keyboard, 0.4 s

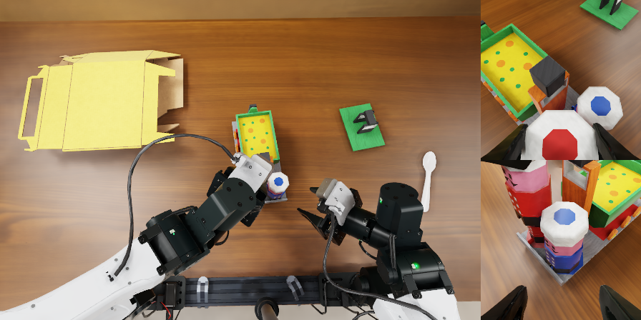R 149 667 123, -69 54 48, 57 0 82, 52. L 30 624 162, 48 62 62, 80 -1 -60, 44. Camera 791, 0 95 31, 100 0 0

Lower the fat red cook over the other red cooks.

R> x1 L> f9 s1 x11
